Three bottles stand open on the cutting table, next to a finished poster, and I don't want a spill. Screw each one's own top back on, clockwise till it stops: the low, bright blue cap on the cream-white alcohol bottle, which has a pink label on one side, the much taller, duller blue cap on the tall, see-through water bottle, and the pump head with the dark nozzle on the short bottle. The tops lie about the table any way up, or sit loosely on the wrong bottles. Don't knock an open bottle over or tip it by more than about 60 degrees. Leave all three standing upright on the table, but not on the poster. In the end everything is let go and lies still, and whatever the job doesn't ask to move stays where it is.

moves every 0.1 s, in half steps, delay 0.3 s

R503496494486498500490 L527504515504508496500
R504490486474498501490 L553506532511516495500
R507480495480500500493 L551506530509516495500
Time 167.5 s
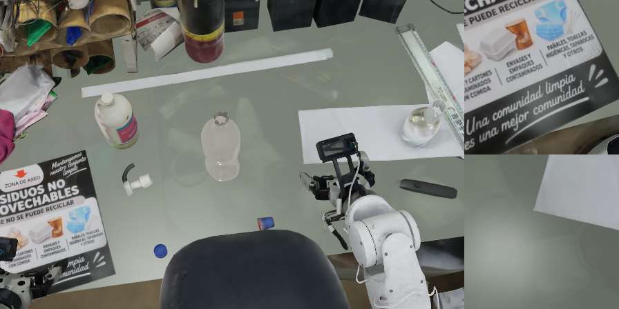C567 R544772363479559578596499527120e577766247 L403771319512560579599498487120e426754202

R504482496482498500490 L551508530509516493500
R505486492478498502491e540482555 L558506537513518493500
R509484495478500502494e582464561 L562508537513520493500
R509484493478498498490 L564508537511520493500
R509486491476496497490 L564510539511520493500
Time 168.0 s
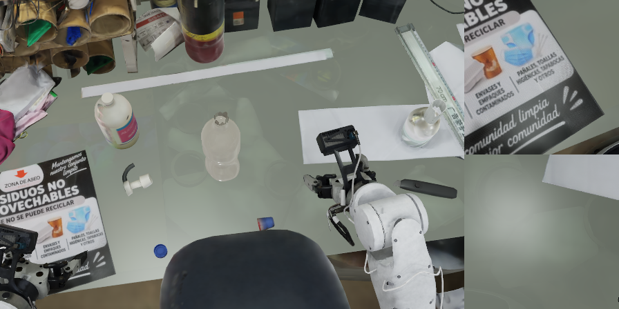C567 R545771360477573564596506528105e580764257 L413773326524553581597496474120e426756204

R513488491476496495494e610406562 L564508539513520493500
R515488494476498495490e584406555 L562508537511520493500e479506526
R513488493476498497490 L564508537511520493500e471504527
R513488493478498498493 L562510537511520493500
R511488491476498497490e538420542 L564510537511520493500
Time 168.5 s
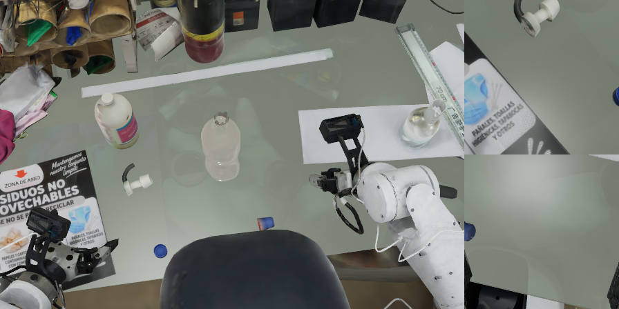C567 R545767357474585546595514528092e604748272 L429775336541543581590494457120e426758211

R509486491476498499491e534418542 L564508539513520493500
R513484495478498498494 L564506537513520493500e465500540
R513486495478498498489 L564506537511520493500e455496543
R509486493476498499490 L563512535511520495500
R511486493476500499494 L563510535511520495500
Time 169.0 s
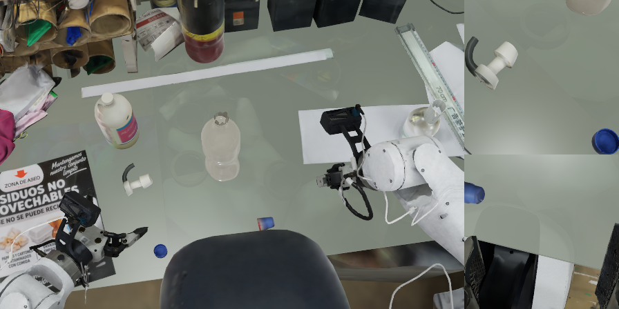C567 R546765354473593525594520526076e614729283 L444777345557531576581494442120e423760220

R510490499478532502500 L564508537511520493500e473496561
R508494505479564504500 L566506539513520493500e467492567
R502498502481570504500e506484501 L561514535510520497500
R498500502485550508500e518442500 L562512537509518495500
R512500501490542501500 L537504526504508496500e487490545
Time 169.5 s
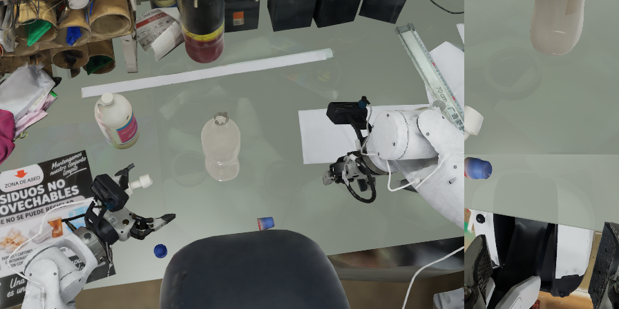C567 R548762352473596508596526507066e616716289 L460779354571519568570497429120e416760232

R517498506494526495500 L515500510e472488519
R522494504489552495500e495328508 L525508515504506500500
R526494505482574498500e486334502 L549508529506512499500
R530494505472608499500e476346501 L556508536504508498500
R539496508464638500500e476370495 L550506538e513492550
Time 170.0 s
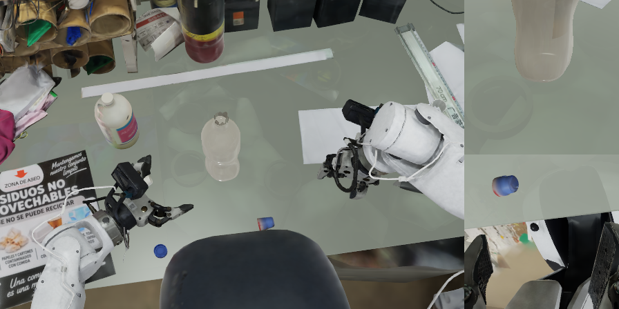C567 R545763353471595506591530472066e618701291 L469781361577514562563499422120e413758244

R530524499462626496500e465392510 L530504521e497490530
R521554490461610490500e451410527 L511502507
R524560484463588486500e448424531
R514574479468570484500e441444540
R500580482473550485500e438468548
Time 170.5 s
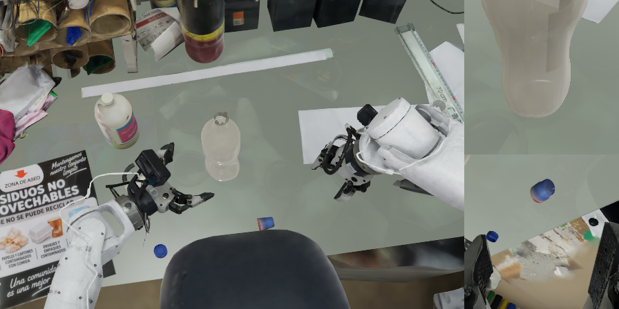C567 R541762354466594508569530435066e615683293 L480783367580512559560500420120e415757254

R482576480481528490500 Le483492504
R483544488492510497500 Le481492506
R479542488492508497500
R473548491490512499500
R469554487490512499500
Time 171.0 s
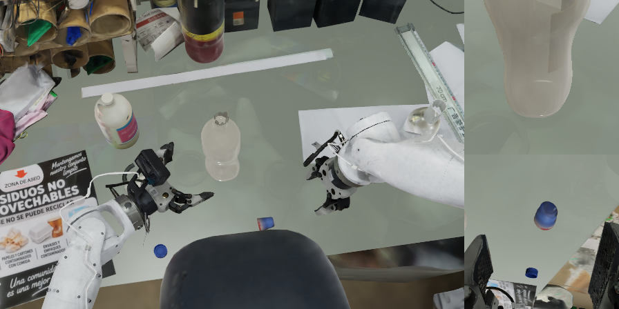C567 R539778352475597501538511408066e603675302 L479783367579512560560500420120e414756254

R477544491492510499500
R479534492494506499500
R482526496496506500500
R485520494496506500500 Le485492504
R488518497 Le483492504
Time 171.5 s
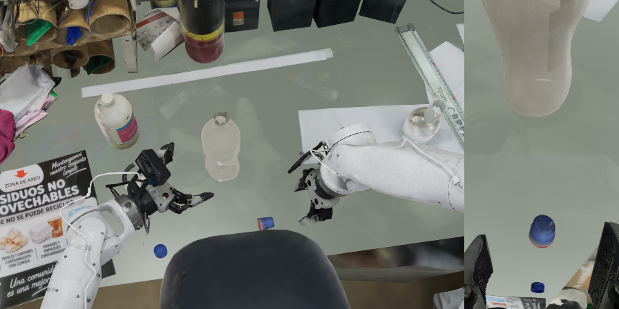C567 R533788349475597497529504405066e597679308 L480783367580512559560501420120e413755255

R490514497498504500500
R492512499
R492510499498502500500
R492510499496502500500
R492510499
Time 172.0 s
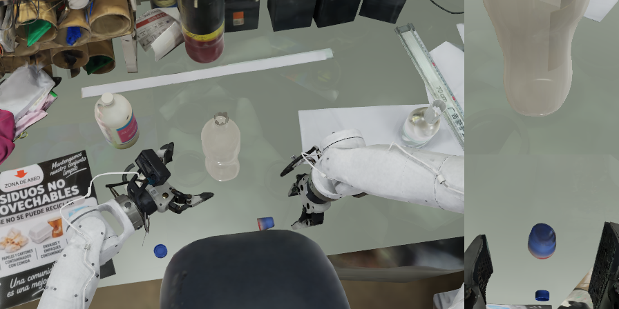C567 R531793348476597495526502403066e593682311 L480783367580512559560501420120e411755255

R494508499498502500500
R496504500
Re506508499
Re506508499
hold
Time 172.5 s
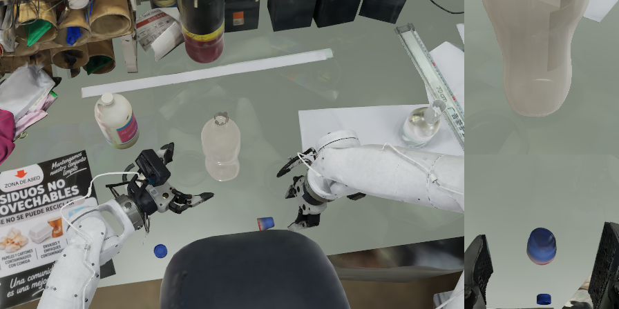C567 R529795348476597493524499403066e592683312 L480783367580512559560501420120e411754255

hold
hold
R480514496500500500492 L520508516
R461526492500498500492 L541516531
R465520488500498502495 L536510522
R473518491 L530510521
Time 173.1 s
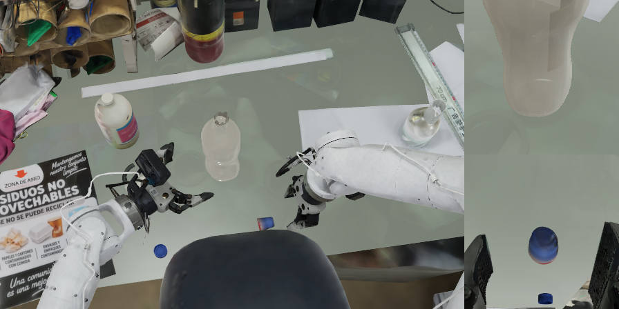C567 R529796348476597494524500403065e592684313 L480783368579512560560501420120e412754256

R473518493500498500500 L530514523
R469518491 L534512522
R474514495e495528506 L526508519
R482510496e504526502 L519506514
R485508494 L517504510
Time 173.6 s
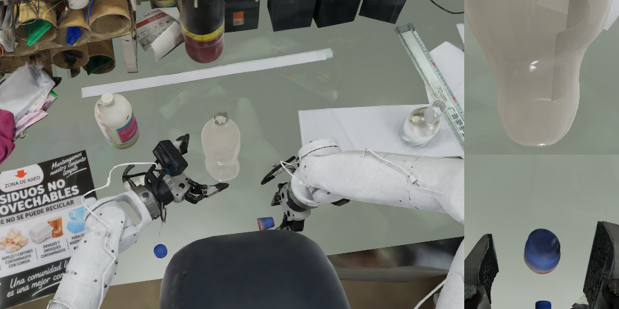C567 R521801346476597494525500403059e587688315 L488786374580512560560501420120e418754263

R488506497 L515504510
R488506499 L513502507
R490504499 L511502507
R490504497 L511502507
R488504497e504516500 L513502507
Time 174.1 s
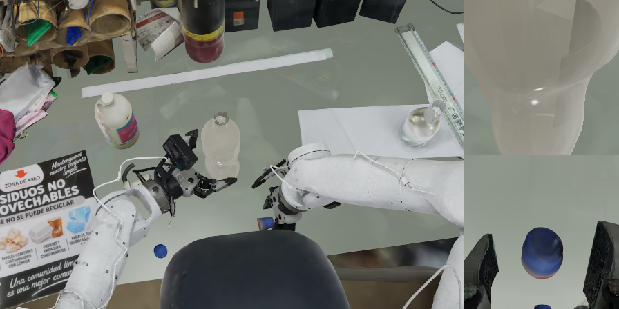C567 R518803345476597494526500403058e585692316 L492788377580512560560500420120e422753267

R488504497e504520498 L513500507
R492504497 L508500503
L504500500
hold
hold
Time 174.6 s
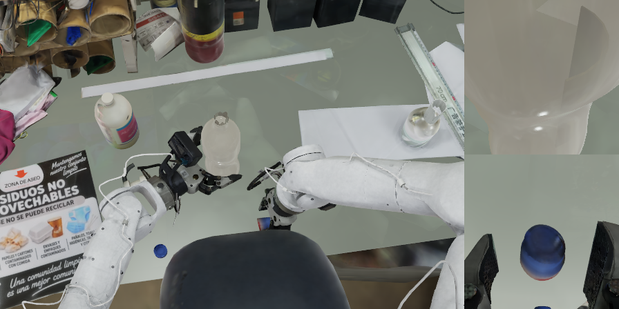C567 R515804345476597494526500403058e585694317 L494788379580512560560500420120e424753269

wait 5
R500500500500500500460 L500500500500500500460
R500500500500500500460 L500500500500500500460
R500500500500500500460 L500500500500500500460
R500500500500500500467 L500500500500500500460
R500500500500500500467 L500500500498500500460
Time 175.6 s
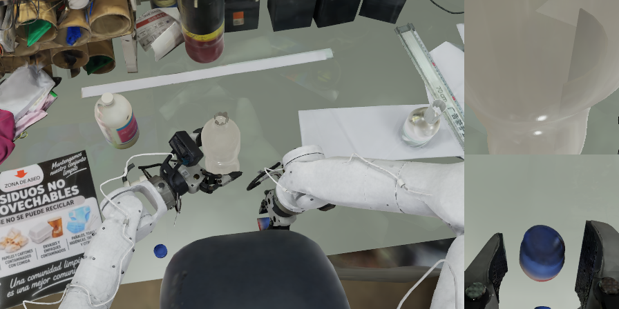C567 R515804345476597493525500403040e585695317 L495788379580512559560501420100e424753270

R500500500500500500467 L500500500498500500460
R500500500 L500500500500500500460
L500500500500500500460
R500472502 L498476498
R500446502 L498452496
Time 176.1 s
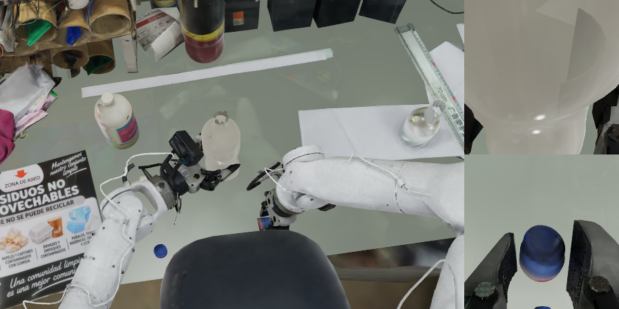C567 R515804345476597493525500403033e585694316 L495788379580512559560500420077e424753269

R491426507503500510490 L487452474502490498490
R489422509506502519490e553484474 L477470451502482498490
R491426509506502519490e558492470 L475488435500482498490
R487426509506502521490 L480490445500486498490
R485424508506502521490 L482488458502486498490
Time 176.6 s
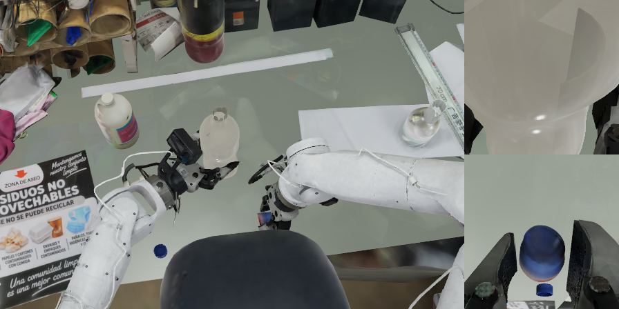C567 R515794346472596495525502403033e589690314 L493782376577513563563501423076e421755264

R489422509506504521490 L484492462502488498490
R487422511506502521490 L491494475500494498490
R487422509506502523490 L495496491
R487422509506502523490e540506468 L496494502
R489424509506502521490e537510470 L498494504
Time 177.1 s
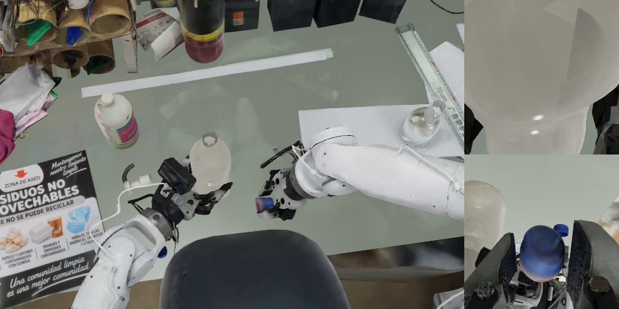C567 R513776348456590500521510403033e601687307 L489781364569513572572500431076e417759247

R487424509506504521490 L498494504
R487426507506502521490 L498494502
R487422509506502523490 L498494502
R487422509506502523490 L500496502
R491446505504502515490
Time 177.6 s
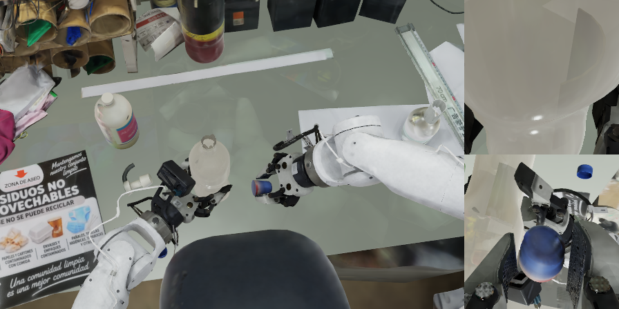C567 R510758350440580505516519403033e610687300 L489781364568513572572500431076e417759246

R496474502534468502490
R496492498563436493490
R496498496571424492490
R499502494574420490490
R501502494578416488490
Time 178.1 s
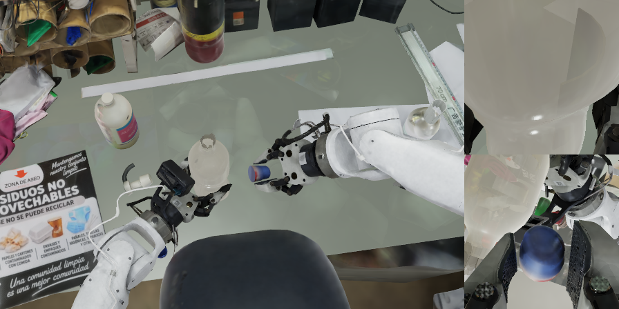C567 R509745352431572510527538411033e613687296 L488780364568512572573500431076e417759246

R500502496584412487490
R501504494586408485490
R503504492586406485490e498502502
R503504492582412485490e500508500
R500502496578418488490
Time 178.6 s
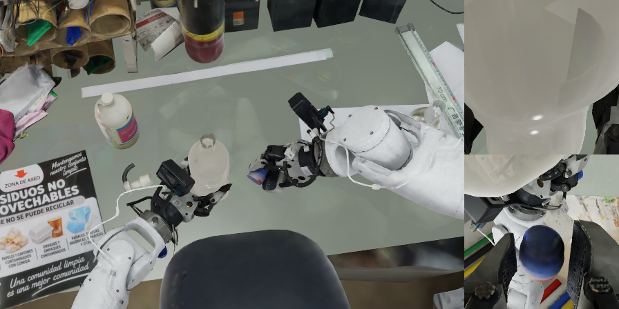C567 R507744351430571511568571481033e613688296 L488780364568512572573500431076e417759246

R500500496572424490490
R500502496572426490490
R499502494572424490490
R499502494572424490490
R492478503546460507490e513522489
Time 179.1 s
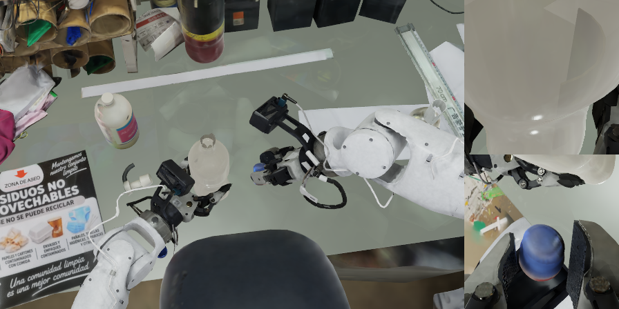C567 R508745349430571510551539576033e613688297 L488780364568512572573500431076e417759246

R483456508517494526490e520532480
R482446514510504537490
R483448512508504537490
R491472507504502521490
R492476503504502517490
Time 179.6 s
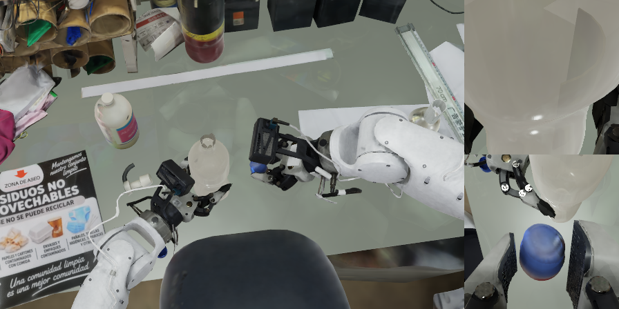C567 R507740350422560514518502598033e615691294 L488780364568512572573500431076e417759246

R489468507506502521490
R489468507506502521490
R494484503503500512490
R496488502501502510490
R496484504503502510490
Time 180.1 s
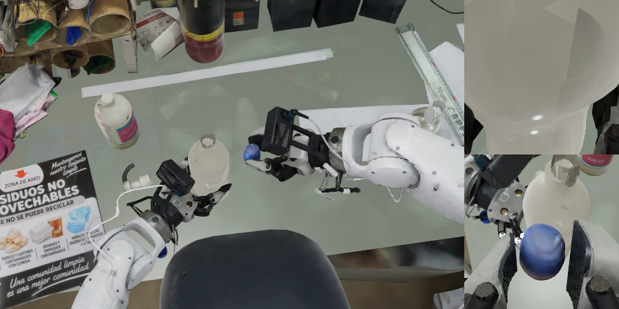C567 R504731352411541519521500598033e618694291 L488780364568512572573500431076e417759246

R494484503503502510490
R494488501503500508490
R496490502501500508490
R496490502501500508490
R496490502501500506490
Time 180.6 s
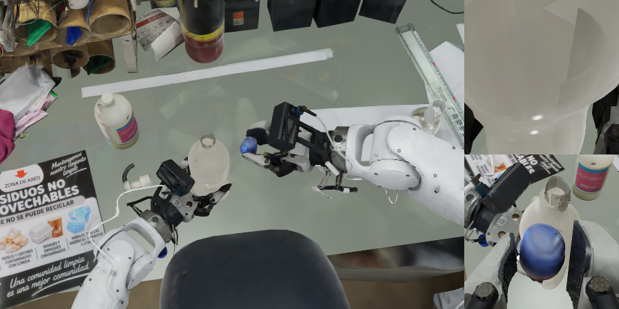C567 R503727354407531521522500598033e619695291 L488780364568512572573500431076e417759246

R496492502501500506490
R498494502
hold
hold
hold
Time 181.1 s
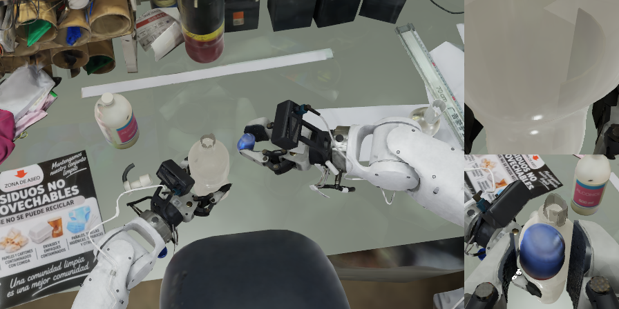C567 R502724354406525522522500597033e618696291 L488780364568512572573500431076e417759246

R475500507
R452498515
R434496519
R431496521
R442506518
R454516513
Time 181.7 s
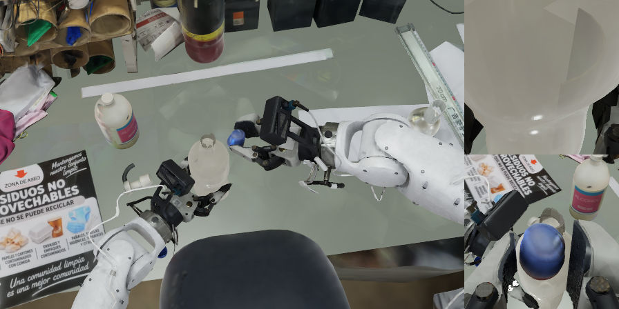C567 R496724356406525522523500597033e615696295 L488780364568512572573500431076e417759246

R475524507
R490528501
R498534500e498522502
R500538500e498526502
R500540498
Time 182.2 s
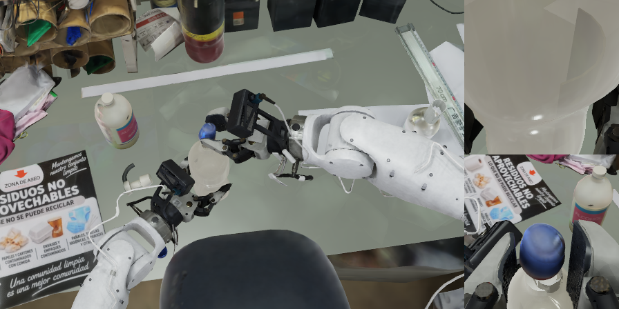C567 R485726360406525522522499598033e607696303 L488780364568512572573500431076e417759246

R498546496
R498528496498500498523
R498514496498500498523
R498504496500500500520
R498502498500500500505
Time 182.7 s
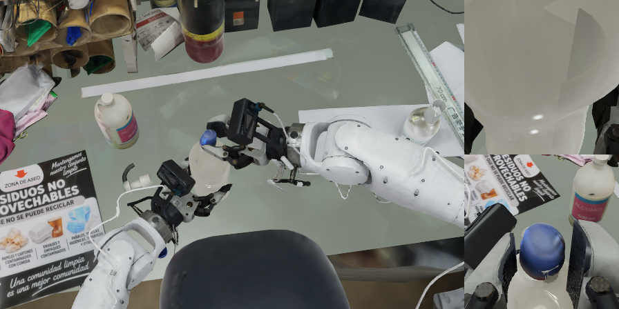C567 R485734360406525522523499597034e607701304 L489780364568512572572500431076e417759246

R498504496
R498504498
hold
R517482496
R535464492
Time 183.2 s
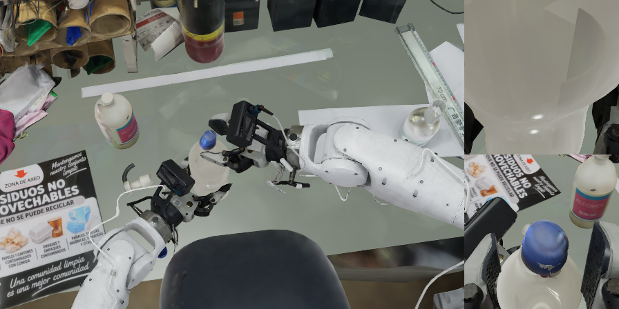C567 R485735360406525522523499597055e607701303 L488780364568512572573500431076e417759246

R535462494498502486500 L479496504504500515490
R523468494493502471500 L459494510507500527490
R509468495494502467500 L448488514510500533490
R502472498496502465500 L446486514510500535490
R498478496494500465500 L446482512510500535490
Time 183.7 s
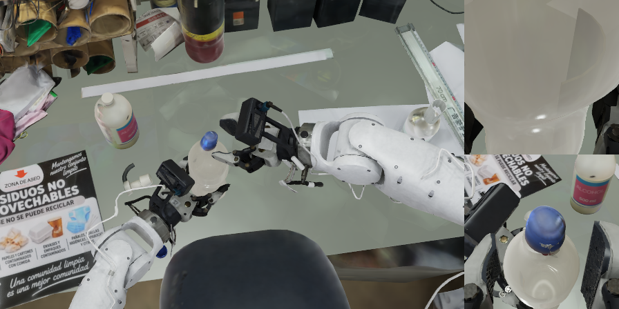C567 R491732358408534522523501597055e610697301 L486780365568515572572506431076e415758246

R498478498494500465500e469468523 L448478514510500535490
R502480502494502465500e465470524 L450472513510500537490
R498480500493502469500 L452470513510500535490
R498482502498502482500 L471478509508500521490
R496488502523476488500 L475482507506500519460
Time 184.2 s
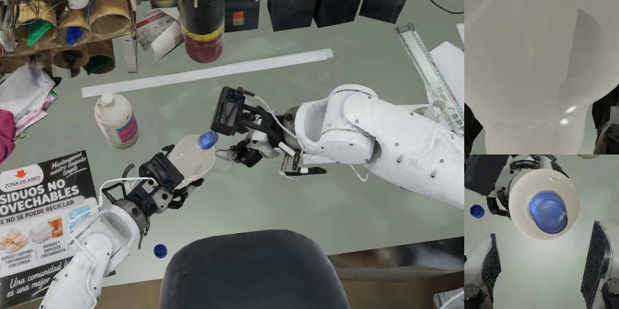C567 R492728357425563519525501597055e605688304 L472776368560530574566533433076e406754248

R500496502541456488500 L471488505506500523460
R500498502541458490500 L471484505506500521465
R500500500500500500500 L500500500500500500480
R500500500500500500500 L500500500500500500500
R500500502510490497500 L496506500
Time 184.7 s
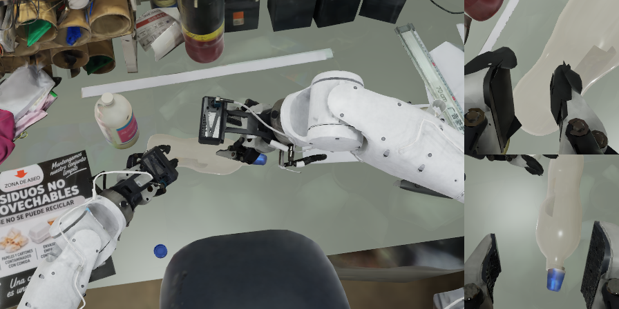C567 R492727357433572518506481598055e601684307 L464770370554536576557551436012e400750249

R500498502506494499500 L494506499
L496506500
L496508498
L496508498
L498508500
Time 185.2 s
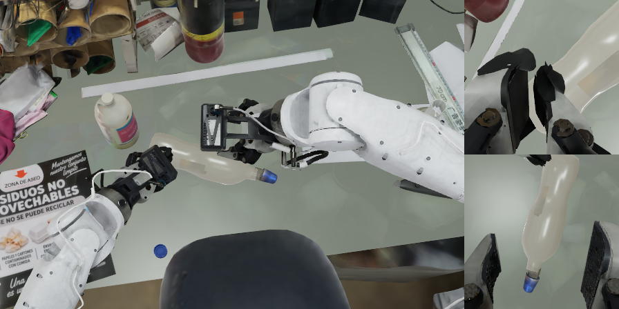C567 R492727357433572518502477597055e601684307 L464768371554536576557552436000e399749250

L498508500
L498506498
hold
hold
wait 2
R515480494491510507500 L506510501494504515515
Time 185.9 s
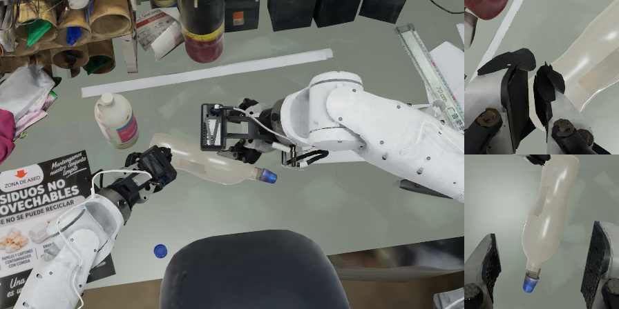C567 R492727357433571518502477597055e601683306 L463769371553536576556552436000e399749250

R529462489485518512500 L510518503491510531515
R541446488482522516500 L513510507490514535526
R542442484482524516500 L513510509490512535517
R540444486482524516500 L513510509490512535525
R536450486484520514500 L515510508490512535517
R523470492491512509500 L509502509496508520510
R508488497 L513504507496508520517
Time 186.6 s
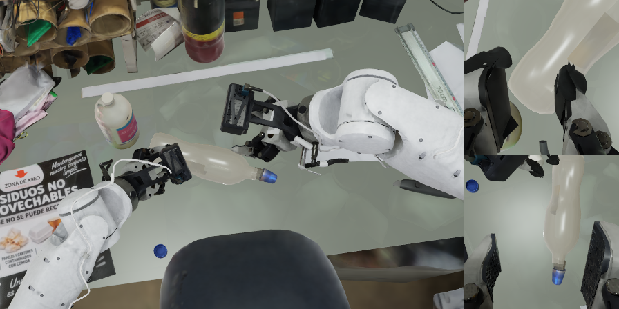C567 R500716355428566520520493598055e608683301 L464774370546558567535558426029e399747258

L510514505491510531516
L517512508488512535525e513466564
L515510510490512535517e511458566
L511512509490514537525
L513514507490514537517
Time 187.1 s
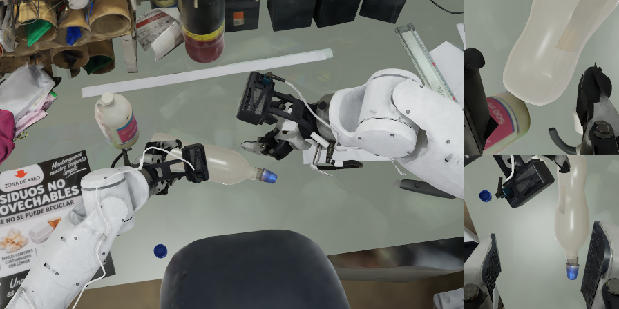C567 R503711353426564522528499596055e612683297 L466778371534574558514557419059e403743269

L513512507490512533524
L513510507491510527516e518454552
L511506507494508521510e509450547
L499498510498504514500
L501502506499504512516
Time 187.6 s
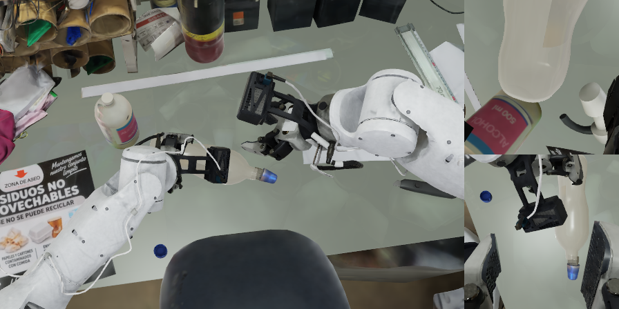C567 R503711353426564522528499596055e612683297 L468781372515587547488549414094e409736282

L504506502496506518516e515464532
L510508503494506519510e520456538
L503502508496506520500
L503500506497504510500
L504498502
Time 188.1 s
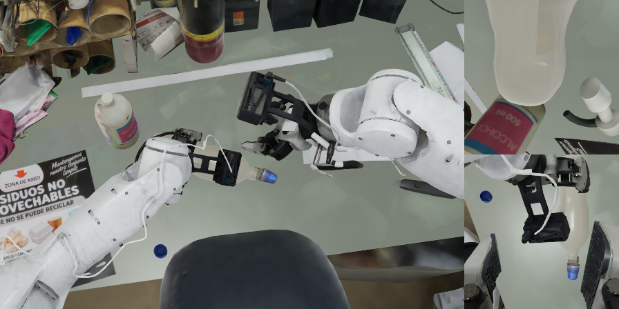C567 R503711353426564522528499596055e612683297 L469783373505590543477542412114e412728290

hold
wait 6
L503524512500498500491
L506548523502498500491
L505562525500498502493
L504564521e528484517
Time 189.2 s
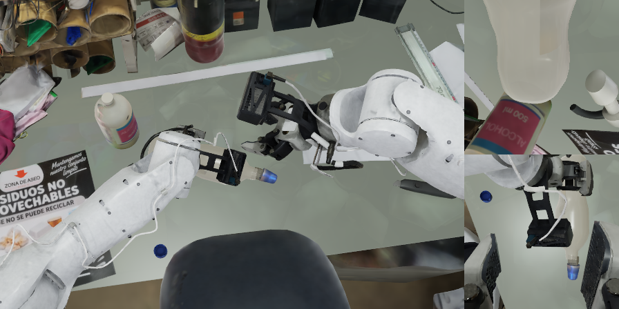C567 R503711353426564522528500596055e612683297 L470784374500591541472540412114e415725294

L500554518e522478519
L489540523
L494536519
L498536516
L497522510500498500460
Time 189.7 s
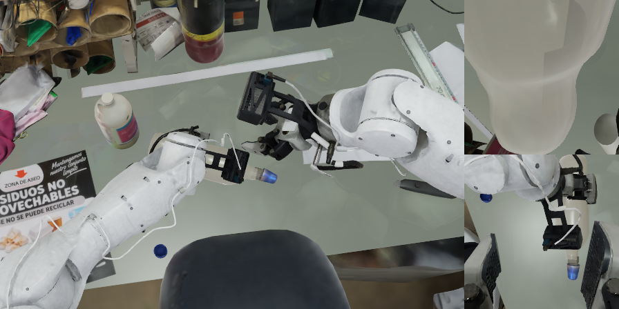C567 R503711353426564522528500596055e612683297 L472797380499591541473539412106e422724297

L496510502500498500460e504492504
L498502500500500500460e498490504
L496500502500502502460
L498500502500500500460
L498500502500500500460
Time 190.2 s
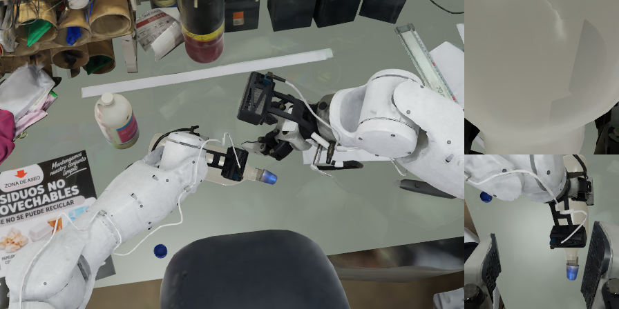C567 R503711353426564522528500596055e612683297 L472802383499591541474540412077e425723298

L505486494502494484490
L509470487501490470490
L512462483502488464490
L516460486502488462490
L518462484502488462490
